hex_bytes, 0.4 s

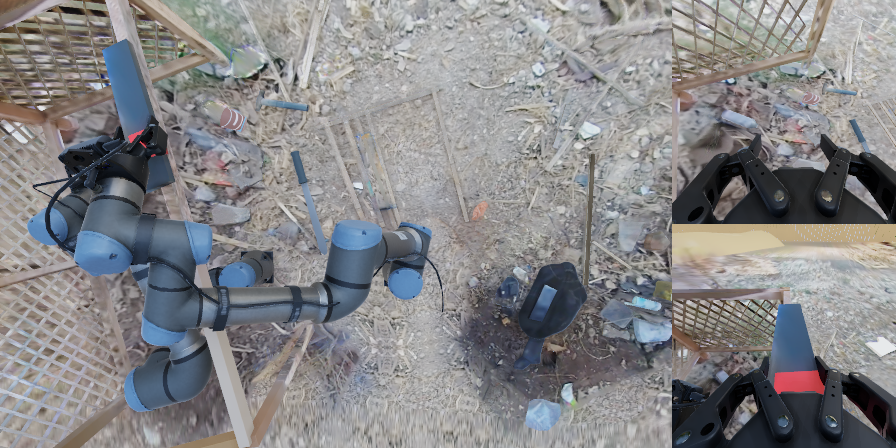R -489 631 145, -23 58 78, 96 0 28, 70. L -731 910 72, -1 88 48, 100 1 1, 88. Camera 1341, -12 99 -8, 99 12 0

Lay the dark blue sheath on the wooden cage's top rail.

7A77FF84A800800800A8C800800800800800800000
